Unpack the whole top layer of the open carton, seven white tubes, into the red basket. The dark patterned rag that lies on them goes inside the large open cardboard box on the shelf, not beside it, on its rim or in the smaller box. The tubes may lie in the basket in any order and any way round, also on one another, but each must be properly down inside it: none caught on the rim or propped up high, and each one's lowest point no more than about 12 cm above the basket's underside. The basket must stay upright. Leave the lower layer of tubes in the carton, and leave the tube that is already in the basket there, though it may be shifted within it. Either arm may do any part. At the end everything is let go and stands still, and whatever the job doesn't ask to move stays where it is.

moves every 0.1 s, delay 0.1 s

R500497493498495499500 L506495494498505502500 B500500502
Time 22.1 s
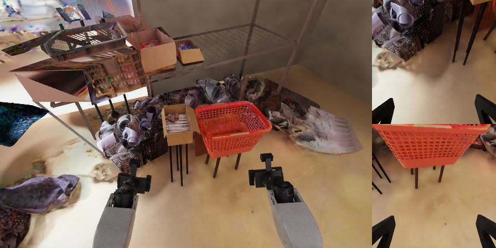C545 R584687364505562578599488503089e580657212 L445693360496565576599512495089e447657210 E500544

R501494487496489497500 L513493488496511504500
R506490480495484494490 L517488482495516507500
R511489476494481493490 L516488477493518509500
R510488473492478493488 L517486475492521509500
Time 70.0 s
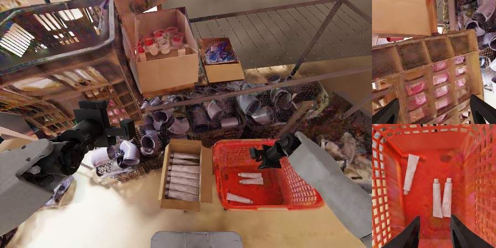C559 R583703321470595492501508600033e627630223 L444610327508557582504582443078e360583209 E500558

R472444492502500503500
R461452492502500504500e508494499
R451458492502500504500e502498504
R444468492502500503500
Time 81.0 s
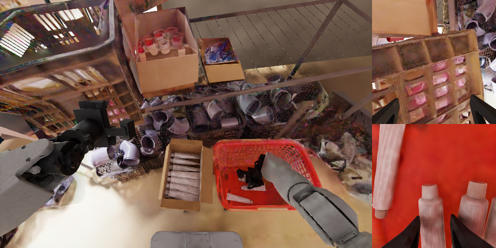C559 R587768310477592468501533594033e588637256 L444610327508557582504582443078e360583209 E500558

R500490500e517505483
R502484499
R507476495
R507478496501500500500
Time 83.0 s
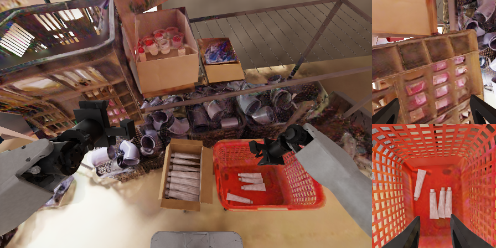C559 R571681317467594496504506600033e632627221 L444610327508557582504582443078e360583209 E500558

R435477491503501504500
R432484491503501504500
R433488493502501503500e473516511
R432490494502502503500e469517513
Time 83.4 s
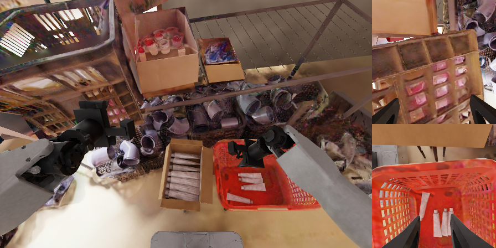C559 R545676311463593497505505600033e623633222 L444610327508557582504582443078e360583209 E500558

R433489496503502503500
R432489495503502504500
R431490494502502504500
R433495494502502503500
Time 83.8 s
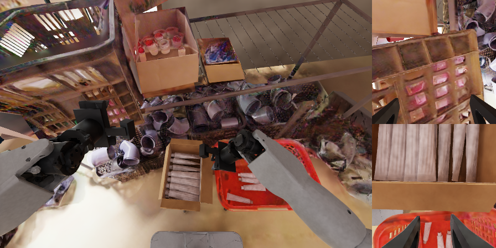C559 R519673308461592500509503600033e609639226 L444610327508557582504582443078e360583209 E500558

R435499495502501503500e444521498
R446514497502501502500e443520488
R451529497e444518482
R460541492
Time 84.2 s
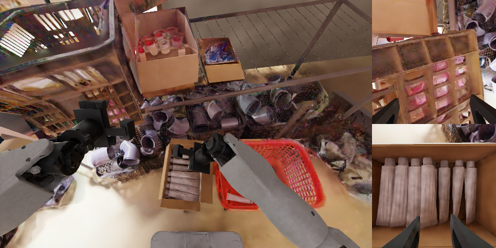C559 R499677310459591506511499599033e592645226 L444610327508557582504582443078e360583209 E500558

R471543492
R486532497e473506483
R495522501e478505484
R496512498
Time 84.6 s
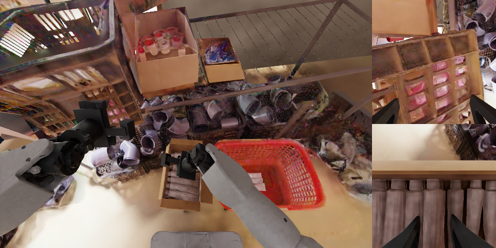C559 R493691309460591505511500599033e580648220 L444610327508557582504582443078e360583209 E500558

R493503495
R497500498
hold
hold
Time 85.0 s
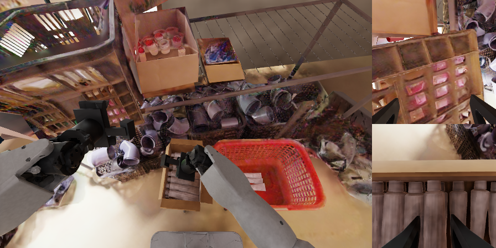C559 R491692308459591503510501599033e577649219 L444610327508557582504582443078e360583209 E500558

R499504501500498501500
R499508502501495501500
R499511503500496500500
R500513504e489501498
R498510505e487502496
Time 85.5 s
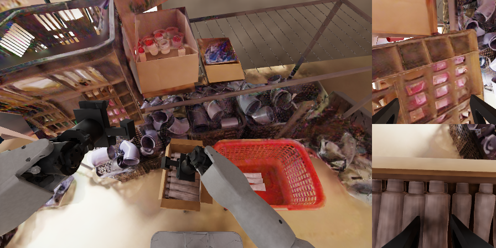C559 R491695308458591502505500600033e576649219 L444610327508557582504582443078e360583209 E500558

R496511502
R498513500
R501513501
R501509500
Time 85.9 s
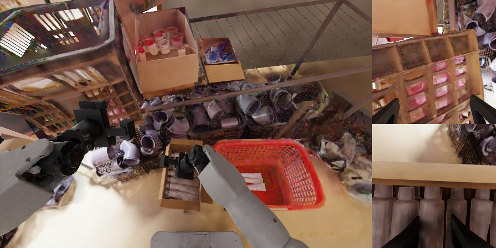C559 R489698310457590502505501600033e573649219 L444610327508557582504582443078e360583209 E500558

R500504499
R500503499500500500476e495501495
R500502499500500500476e495501495
R499502498500500500488
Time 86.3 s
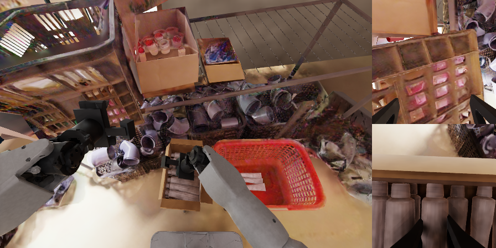C559 R490699310458591502506500600022e573649218 L444610327508557582504582443078e360583209 E500558

R499502498500500500488
R500502498500500500488
R500493499
R500484498
R500472499
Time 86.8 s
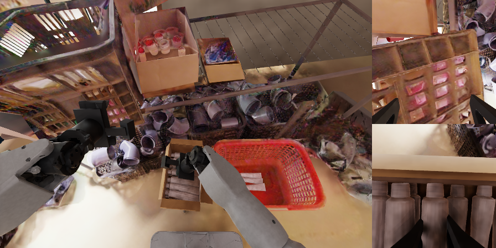C559 R489697309458591501506501600022e572649218 L444610327508557582504582443078e360583209 E500558

R500464502
R501462503
R501461506e498500507
R501468507e495500505
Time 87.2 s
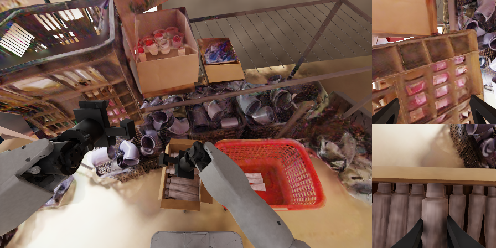C559 R490684308458591500504502600022e574649219 L444610327508557582504582443078e360583209 E500558

R500476505
R499487502
R501494503
R501497503
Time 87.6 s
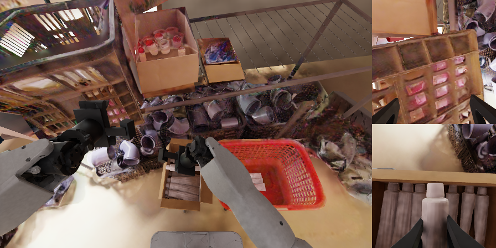C559 R490678308458591501505501600022e573649220 L444610327508557582504582443078e360583209 E500558

R501498503
R500498503
R500498503
R500498503
R501499502
hold
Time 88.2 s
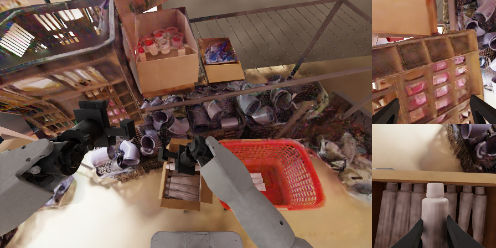C559 R490678309458591502505501600022e574649221 L444610327508557582504582443078e360583209 E500558

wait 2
R510496499
R521493499
R540492500499499500490
R554494501
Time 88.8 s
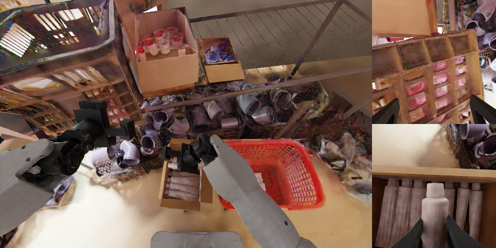C559 R496674310457590502505500600022e579648220 L444610327508557582504582443078e360583209 E500558

R564499501497499498490
R567503501495499497490
R568506504495499496490
R569508506495499496490e558482509
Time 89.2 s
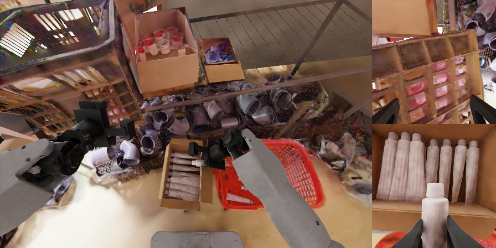C559 R522673312459591497504505600022e595645220 L444610327508557582504582443078e360583209 E500558

R568509506494498497490e562477512
R575509508494498496490e564473513
R584509514495499494490e562470513
R587510515495499494490e558468512
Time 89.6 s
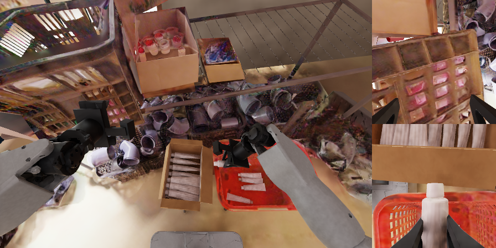C559 R544676312462592488501513599022e613638222 L444610327508557582504582443078e360583209 E500558

R582520510493499495490e550469509
R577528508493499495490e541472508
R565539504493499495490
R551546498493499496490
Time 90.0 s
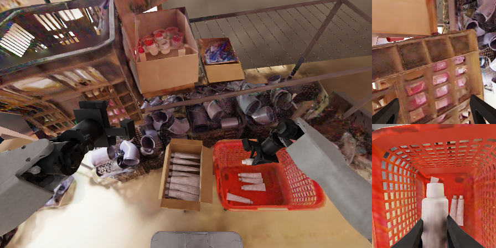C559 R575686316468593479501522598022e628629226 L444610327508557582504582443078e360583209 E500558

R532556493493499497490e504496507
R523562489493499498490e499499510
R517562490494499498490
R512561494495501498490
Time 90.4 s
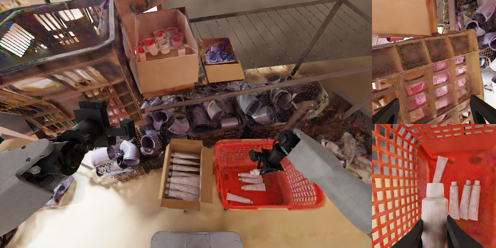C559 R586711311472591470500531595022e628629228 L444610327508557582504582443078e360583209 E500558

R502563492495500498490
R495566488494499499490
R495566488495499499490
R497564490495500499490e462513525
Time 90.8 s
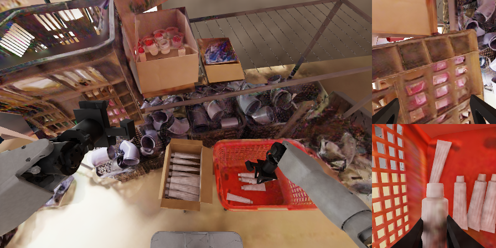C559 R587737306475590463500538592022e617634234 L444610327508557582504582443078e360583209 E500558

R498560491495500499490
R498552494496500499490
R496532499
R495524501499500500490
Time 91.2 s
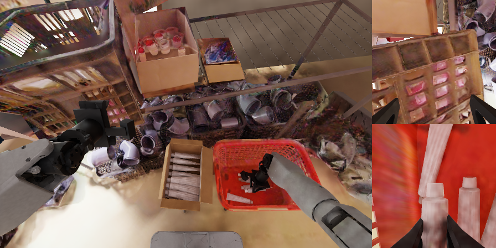C559 R587758302477588458500544590022e602637244 L444610327508557582504582443078e360583209 E500558

R495527500499500501490
R500526500
R496520501
R492509504500500500514
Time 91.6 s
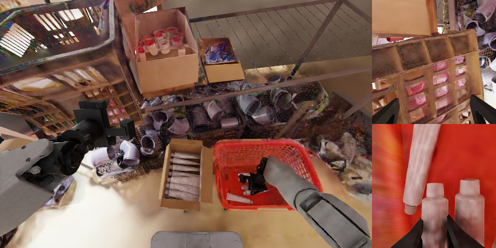C559 R589768300477587457501545589022e590637254 L444610327508557582504582443078e360583209 E500558

R492501506500500500512
R496500504500500501509
hold
Re504502496
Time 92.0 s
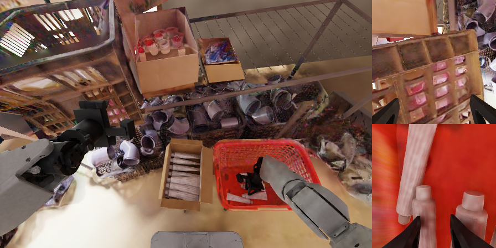C559 R587768301477587456500545589032e583635261 L444610327508557582504582443078e360583209 E500558

Re508504491
R500502497
R505503493
R504503494e500500499
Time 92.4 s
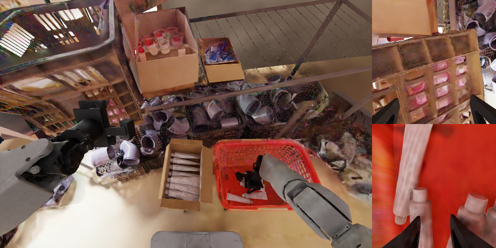C559 R586768303476587457500544590032e584635260 L444610327508556582504582443078e360583209 E500558

hold
R497500503
R498500502
R497500502
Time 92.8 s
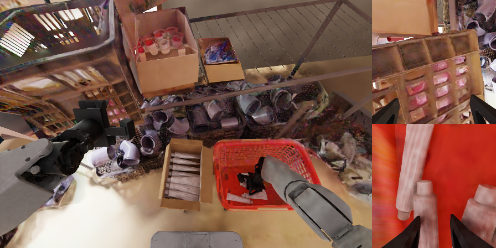C559 R587768302477587457500545590032e584635260 L444610327508556582504582443078e360583209 E500558

hold
hold
R502501499
hold
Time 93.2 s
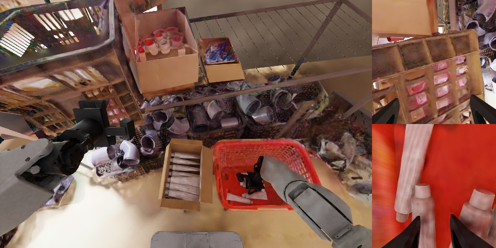C559 R586767303476587457500544590032e585636259 L444610327508556582504582443078e360583209 E500558

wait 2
R500495500e521507480
R500490500e530509472
R504484498e539509464
R509477496502500499500
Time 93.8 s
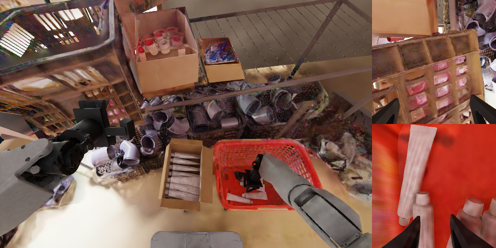C559 R584763304476587457500544590032e592637252 L444610327508556582504582443078e360583209 E500558

R509479496
R505471500504500501500
R503478501
R500469505505500501500
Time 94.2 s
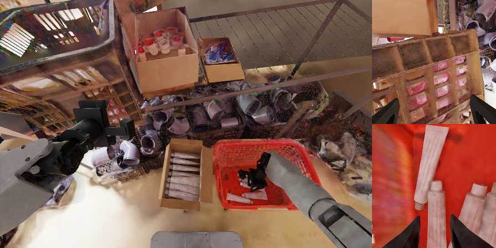C559 R585752305475589461499540592032e605637241 L444610327508556582504582443078e360583209 E500558

R504475502503500500500
R500460505506499502500
R503448507507501501500
R503435509509500502500
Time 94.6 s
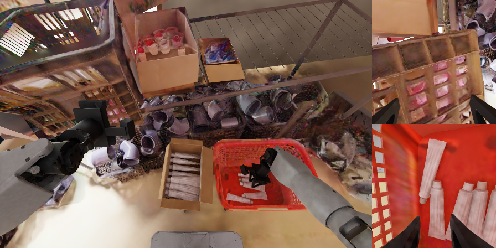C559 R583736308473591468500533594032e617634233 L444610327508556582504582443078e360583209 E500558

R505436510509500502500
R503437510509500502500
R496439508509500502500
R492439506509500502500
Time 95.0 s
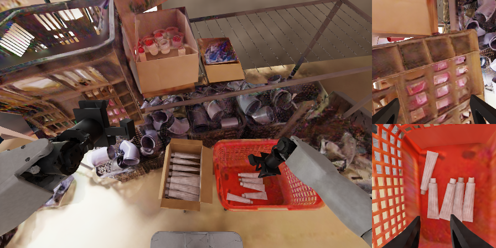C559 R584709314470594481500520598032e630628225 L444610327508556582504582443078e360583209 E500558

R482441503508500503500
R474443501508501503500
R461451497507501503500
R451458494506501503500
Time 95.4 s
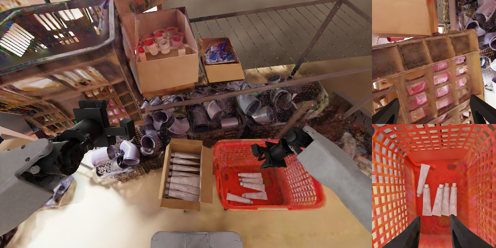C559 R575685316467594493503508600032e635624221 L444610327508556582504582443078e360583209 E500558

R442470490505501503500
R436478488504501504500
R432486486502501504500
R432490487502502503500e471521506
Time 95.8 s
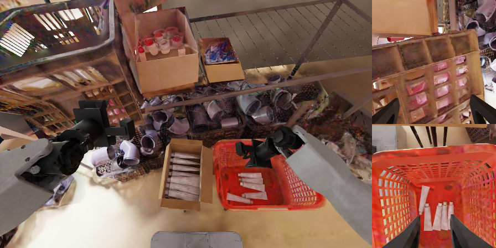C559 R552676310464593497505505600032e630629221 L444610327508556582504582443078e360583209 E500558

R432491489503502503500
R432489491504502504500
R432489490503502504500
R431490488502502504500
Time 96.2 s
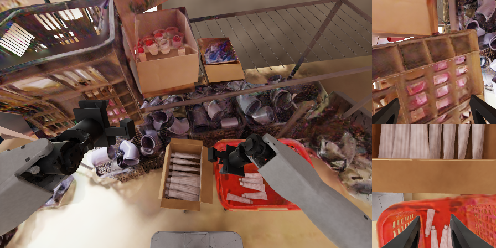C559 R526674305462592501509503600032e616636222 L444610327508556582504582443078e360583209 E500558

R433495490502502503500e447525498
R435499492502502503500e441525492
R440515492501502503500e440523485
R445531489500501503500e442520479
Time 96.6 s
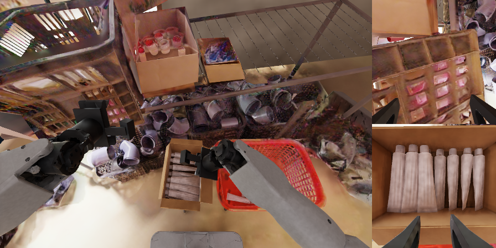C559 R504673303459591506512499599032e599644221 L444610327508556582504582443078e360583209 E500558

R458542490
R471543493
R486532497
R494522500e475505484
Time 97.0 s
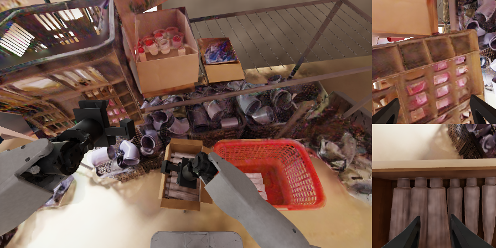C559 R491689300458591504512501599032e584648215 L444610327508556582504582443078e360583209 E500558

R497509501e480504487
R493503498
R492501493
R498501499
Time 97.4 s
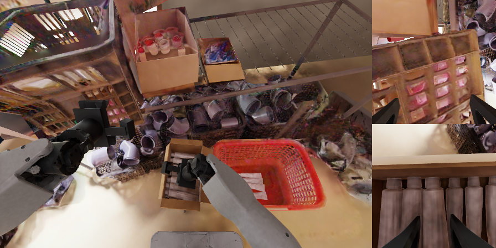C559 R491691301458591505512500599032e580649212 L444610327508556582504582443078e360583209 E500558

hold
hold
R498504501500497500500
R497509502500495500500
R498512503499496500500
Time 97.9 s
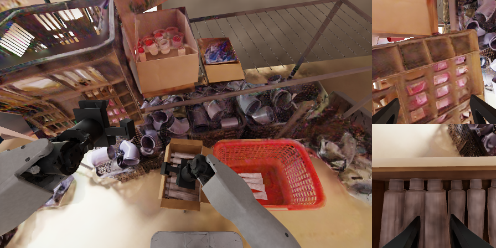C559 R491693301458590504509500600032e579649212 L444610327508556582504582443078e360583209 E500558

R497511505e486502498
R497510505e483503494
R494510502
R496513498
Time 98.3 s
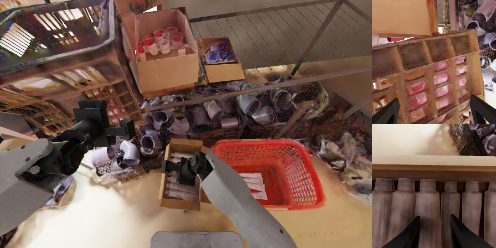C559 R489695303456590503507501600033e575649213 L444610327508556582504582443078e360583209 E500558

R499514499
R501510500
R500505499e491502493
R500503500500499500477e492502494
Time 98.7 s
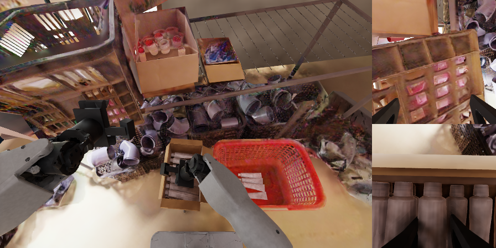C559 R490699303458591503507500600033e574650212 L444610327508556582504582443078e360583209 E500558

R498502498500500500477
R497501497500500500487
R498501498500500500487
R499502498500499500487
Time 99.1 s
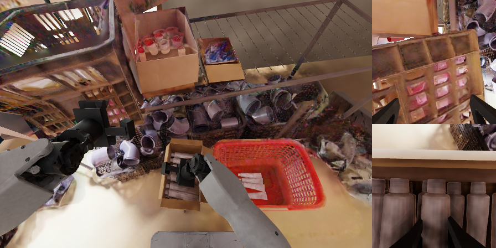C559 R490699304458591503507500600024e572650211 L444610327508556582504582443078e360583209 E500558

R499493498
R499484499
R499472500
R500464502
R500462504e496501503
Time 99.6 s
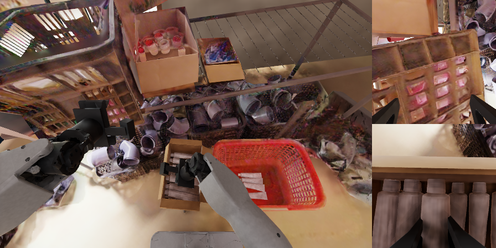C559 R489691301458591501506502600024e573650211 L444610327508556582504582443078e360583209 E500558

R500462507e494501504
R499470505
R500476503
R501487504
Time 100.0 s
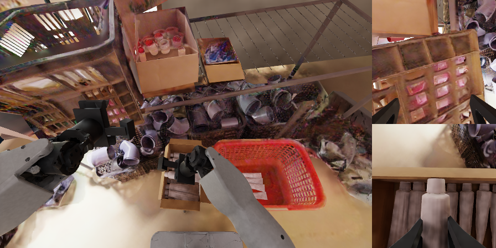C559 R489679301457590501506502600023e572650212 L444610327508556582504582443078e360583209 E500558

R501494505e496501501
R502500504e496501499
R502500503
R500500502
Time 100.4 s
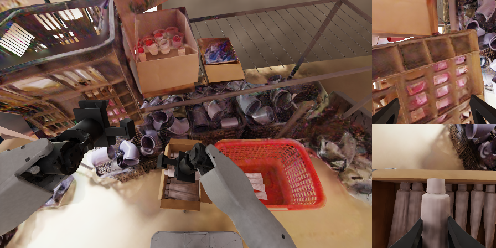C559 R489677302458590502506500600023e572650213 L444610327508556582504582443078e360583209 E500558

hold
R501500502
hold
R511497501
R521494500
R538491501
R552493501
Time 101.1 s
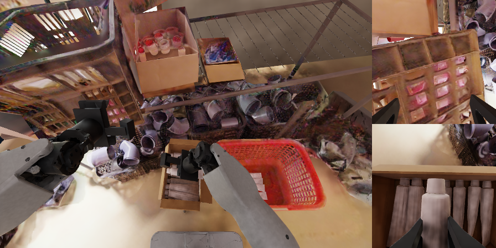C559 R496674303456590502506500600023e577649213 L444610327508556582504582443078e360583209 E500558

R563498506499500497490
R566502509499499496490
R566505513499499496490
R566506515499499496490e553486510
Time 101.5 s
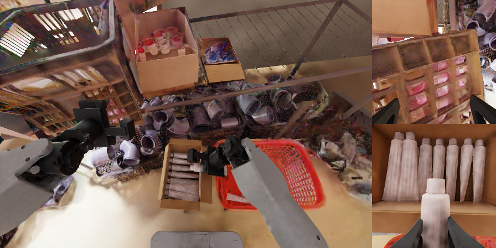C559 R521673308459591501506501600023e592647213 L444610327508556582504582443078e360583209 E500558

R565507515499498497490e557483512
R571508517499498496490e558479513
R578507525500499494490e554477513
R576508524500499494490
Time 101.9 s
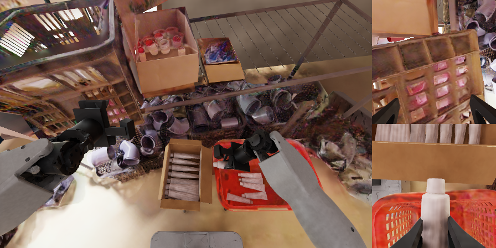C559 R546676312462592498503504600023e609641215 L444610327508556582504582443078e360583209 E500558

R568515521500499495490
R562521517499499496490e536480508
R554534513498499497490e531481508
R556541514499499495490
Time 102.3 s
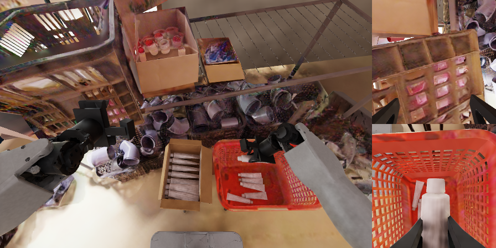C559 R568684318465594495500505600023e621634218 L444610327508556582504582443078e360583209 E500558

R549551514499501495490
R533556509498500496490
R517562505e489506511
R508565503499500498490e484509512
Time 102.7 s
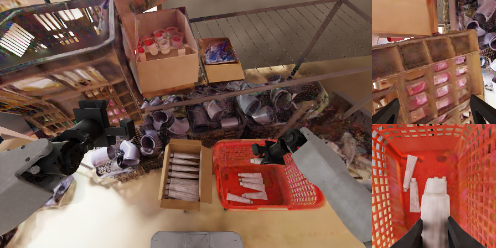C559 R585707322472596495500506600023e623633222 L444610327508556582504582443078e360583209 E500558

R505564502
R502564503499500498490
R499564503499500498490
R498564503499500498490
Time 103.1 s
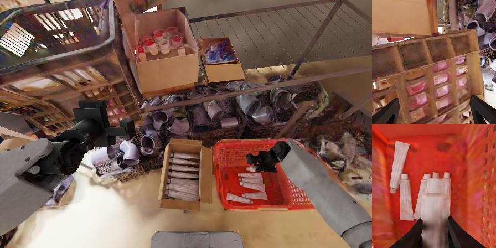C559 R587734322475597493501507600024e614637228 L444610327508556582504582443078e360583209 E500558

R499560504
R500556504499500499490
R499544505
R498533506499501499490
